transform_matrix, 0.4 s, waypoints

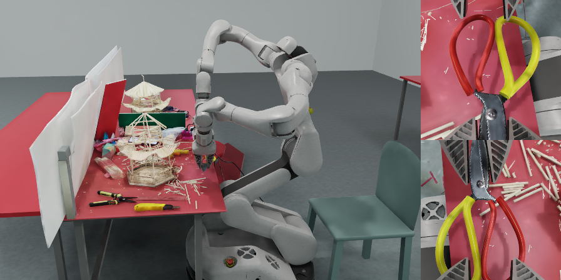R 392 -8 121, 5 35 -94, 99 -14 0, 37. L 395 116 86, -4 -47 -88, -100 9 0, 27. Camera 539 1788 822, -10 -93 -34, -99 10 0
right matrix: 0.136 0.990 0.049 0.392 0.927 -0.144 0.345 -0.008 0.349 -0.002 -0.937 0.121; gripper: 0.037
left matrix: -0.075 -0.996 -0.042 0.395 -0.878 0.086 -0.472 0.116 0.474 0.002 -0.881 0.086; gripper: 0.027

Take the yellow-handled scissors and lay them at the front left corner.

right matrix: 0.509 0.837 0.203 0.427 0.782 -0.548 0.297 -0.118 0.360 0.008 -0.933 0.129; gripper: 0.039
left matrix: -0.035 -0.999 -0.024 0.382 -0.885 0.042 -0.463 0.205 0.464 0.005 -0.886 0.073; gripper: 0.000
